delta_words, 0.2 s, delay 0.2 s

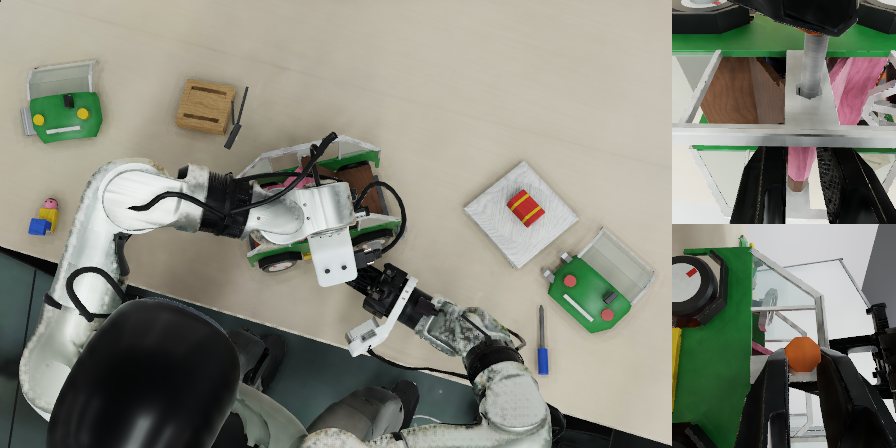R -5 809 209, -86 0 52, 1 -100 1, 16. L -23 803 270, -5 95 30, -97 2 -23, 16. Camera 928, 0 95 30, 100 0 0

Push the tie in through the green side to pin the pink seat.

R left 2 away 16 tipaway 1 tipright 1 close 16 L right 0 close 16
